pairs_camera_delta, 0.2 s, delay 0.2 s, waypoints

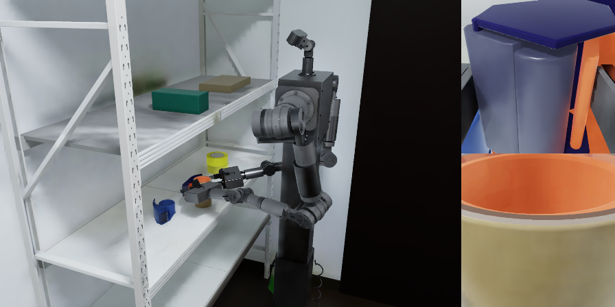R -105 135 1926, -98 19 -9, -15 -34 93, 79. L -201 166 1853, -72 -3 69, 67 -26 69, 40. Camera 900, 0 -94 -34

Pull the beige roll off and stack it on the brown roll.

R: position x=-1 y=-27 z=-9 rotation rx=-0.1 ry=+0.1 rz=+0.5 grip=-8 | L: position x=+0 y=+0 z=+0 rotation rx=-0.1 ry=-0.2 rz=+0.1 grip=-40
